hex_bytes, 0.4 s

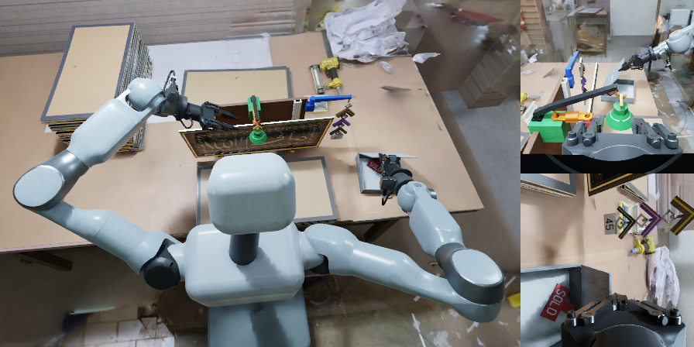R 468 1025 637, -2 53 85, 0 -85 53, 0. L -94 790 615, 86 50 8, 9 0 -100, 41. Camera 1215, -1 88 47, 100 1 0

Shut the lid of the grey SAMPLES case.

8006FD7B08067EE80AFFF8008008008008008008B1
